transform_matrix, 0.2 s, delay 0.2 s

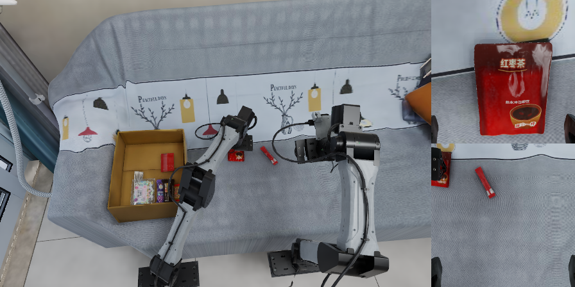R 273 -271 303, 48 1 -88, 2 -100 -1, 98. L 458 -62 60, 27 -2 -96, -13 -99 -2, 98. Camera -89 48 985, 53 -3 -85, -10 -99 -3
right matrix: 0.879 0.017 0.476 0.273 0.011 -1.000 0.014 -0.271 0.476 -0.007 -0.879 0.303; gripper: 0.098
left matrix: 0.954 -0.135 0.266 0.458 -0.134 -0.991 -0.020 -0.062 0.266 -0.016 -0.964 0.060; gripper: 0.098

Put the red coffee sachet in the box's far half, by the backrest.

right matrix: 0.879 0.016 0.476 0.273 0.010 -1.000 0.014 -0.271 0.476 -0.008 -0.879 0.303
left matrix: 0.950 -0.126 0.286 0.461 -0.121 -0.992 -0.034 -0.073 0.288 -0.002 -0.958 0.059
